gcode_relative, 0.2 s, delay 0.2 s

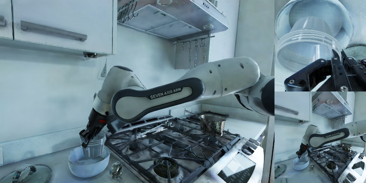R 516 715 131, 30 36 -88, -78 63 0, 6. Camera -55 714 401, 93 -35 -10, -35 -94 3

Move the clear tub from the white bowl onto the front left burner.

G91 G1 X0.2 Y0.0 Z-0.4 A0.0 B0.0 C0.0 S0.2
